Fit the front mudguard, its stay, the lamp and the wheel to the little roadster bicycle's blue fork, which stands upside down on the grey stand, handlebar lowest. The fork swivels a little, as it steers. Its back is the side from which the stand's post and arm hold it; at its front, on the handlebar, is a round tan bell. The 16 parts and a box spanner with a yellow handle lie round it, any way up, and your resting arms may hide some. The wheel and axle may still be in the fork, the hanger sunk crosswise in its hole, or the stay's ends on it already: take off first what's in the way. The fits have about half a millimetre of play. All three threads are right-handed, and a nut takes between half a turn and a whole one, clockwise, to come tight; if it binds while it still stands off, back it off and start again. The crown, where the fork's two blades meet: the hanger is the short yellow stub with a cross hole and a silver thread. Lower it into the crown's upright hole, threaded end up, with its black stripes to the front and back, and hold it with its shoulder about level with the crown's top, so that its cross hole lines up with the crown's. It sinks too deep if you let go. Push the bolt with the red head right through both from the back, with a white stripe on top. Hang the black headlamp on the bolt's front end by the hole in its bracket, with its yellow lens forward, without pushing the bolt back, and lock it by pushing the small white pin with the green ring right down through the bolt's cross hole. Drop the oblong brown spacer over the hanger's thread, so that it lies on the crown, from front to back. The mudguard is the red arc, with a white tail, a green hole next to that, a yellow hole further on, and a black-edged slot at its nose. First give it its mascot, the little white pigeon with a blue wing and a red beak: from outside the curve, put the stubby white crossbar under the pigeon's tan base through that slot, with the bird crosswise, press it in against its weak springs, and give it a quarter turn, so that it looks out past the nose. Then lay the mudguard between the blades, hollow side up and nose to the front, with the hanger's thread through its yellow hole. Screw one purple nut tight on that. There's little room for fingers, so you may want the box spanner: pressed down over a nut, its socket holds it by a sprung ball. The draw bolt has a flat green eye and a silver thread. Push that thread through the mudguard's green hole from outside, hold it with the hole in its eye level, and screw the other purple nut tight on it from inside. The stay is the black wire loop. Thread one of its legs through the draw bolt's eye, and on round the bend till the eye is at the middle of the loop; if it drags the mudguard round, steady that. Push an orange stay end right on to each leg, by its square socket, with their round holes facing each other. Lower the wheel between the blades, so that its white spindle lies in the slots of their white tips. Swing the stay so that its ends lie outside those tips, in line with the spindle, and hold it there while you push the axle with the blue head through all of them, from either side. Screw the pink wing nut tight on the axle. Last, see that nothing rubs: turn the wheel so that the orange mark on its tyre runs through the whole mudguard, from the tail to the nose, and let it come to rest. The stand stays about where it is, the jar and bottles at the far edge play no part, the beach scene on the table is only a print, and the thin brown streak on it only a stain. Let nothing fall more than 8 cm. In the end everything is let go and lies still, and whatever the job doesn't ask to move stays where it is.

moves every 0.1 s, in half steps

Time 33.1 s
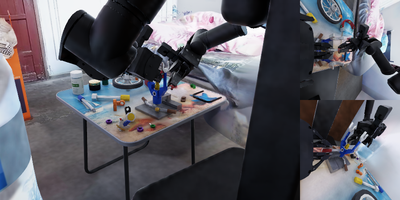C524 R523598502463536414451571551016e599527508 L509586488558558557570499429012e479531372

L500508498
L500508498
L500508498
L500510498
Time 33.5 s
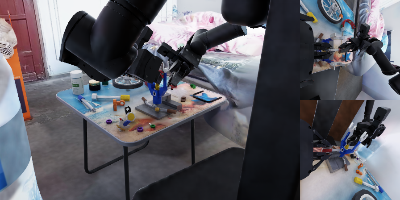C524 R523598502463536414451571551016e599527508 L509587488558558557570499429012e479531373

L500510498
L500508498
L500508498
L500508498
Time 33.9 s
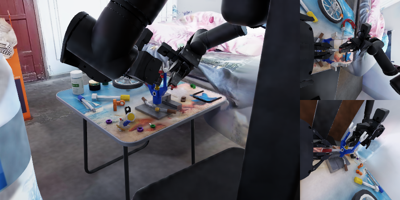C524 R523598502463536414451571551016e599527508 L509589488558558557570499429012e480532373

L500508498
L500510498
L500508498
L500506498
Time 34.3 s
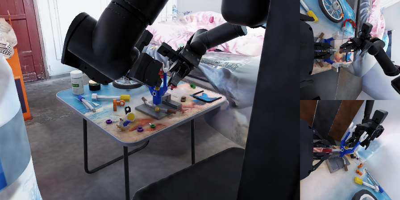C524 R523598502463536414451571551016e599527508 L509590488558558557570499429012e480532373

hold
hold
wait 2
R500500498498500498490
R499500496498502498490
